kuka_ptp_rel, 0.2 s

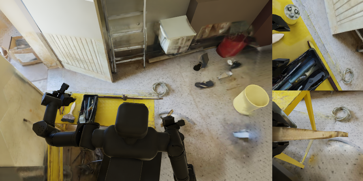R joints 40 -18 -9 -118 -107 20 -49, 283 -277 34, 48 18 -86, -80 -31 -52, 31. L joints 3 69 -2 -76 26 30 -53, 430 582 159, 46 -27 -84, -54 -84 -2, 60. Camera -172 -31 1370, 51 2 -86, 6 -100 1

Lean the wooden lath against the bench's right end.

R: PTP_REL {A1 -7.39, A2 0.22, A3 2.17, A4 7.46, A5 -10.18, A6 -2.54, A7 -11.78}
R: GRIP(0.0)
L: GRIP(60.6)
